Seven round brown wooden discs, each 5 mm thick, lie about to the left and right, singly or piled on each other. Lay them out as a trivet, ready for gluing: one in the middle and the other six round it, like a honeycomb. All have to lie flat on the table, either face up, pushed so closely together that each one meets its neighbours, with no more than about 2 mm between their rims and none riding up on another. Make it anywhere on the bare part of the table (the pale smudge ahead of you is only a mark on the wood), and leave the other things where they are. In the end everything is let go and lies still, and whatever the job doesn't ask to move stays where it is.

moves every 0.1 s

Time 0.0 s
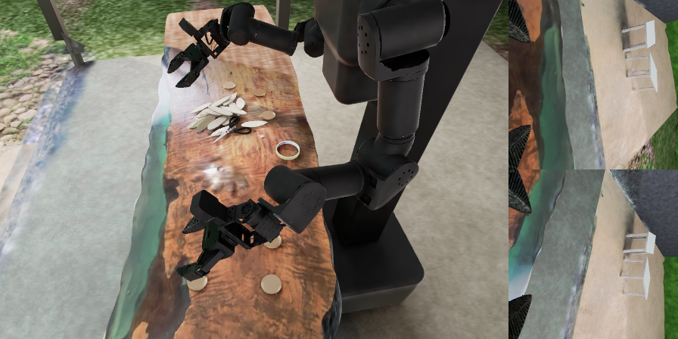C549 R415689510426556463455501590095e546651524 L446692345419559503505502600095e570653385

L503510501500504496476
L506521502500508493476
L508528502499511490479
L509530504498513488489e498488458
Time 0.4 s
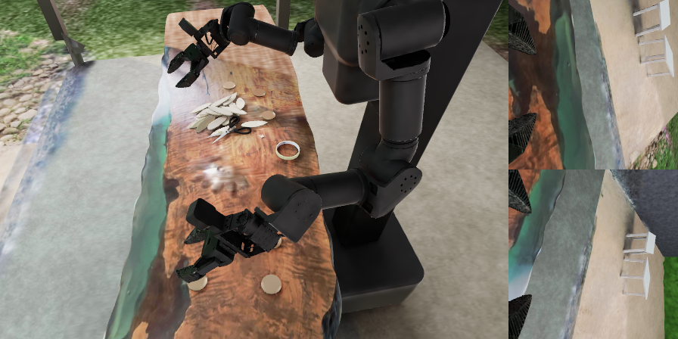C549 R415689510426556463455501590095e546651524 L449700346427567512517501599072e570651378

L508530503497514487500e495486457
L510531501496514487500
L508530504496513488500
L507526503496512489500
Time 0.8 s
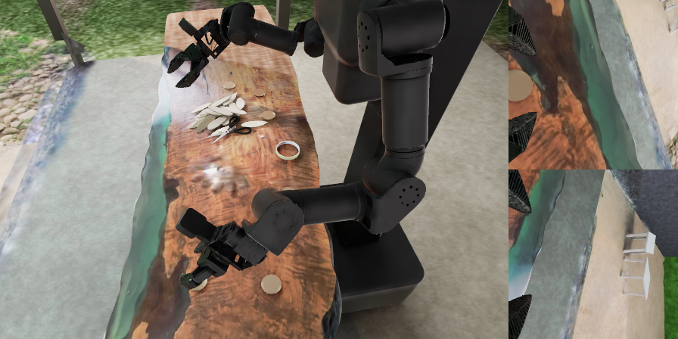C549 R415689510426556463455501590095e546651524 L453712347443579521535501594071e566646365

L504518503497509492500
L503514501497507494500
L503514502498507494500
L502513501498507494500
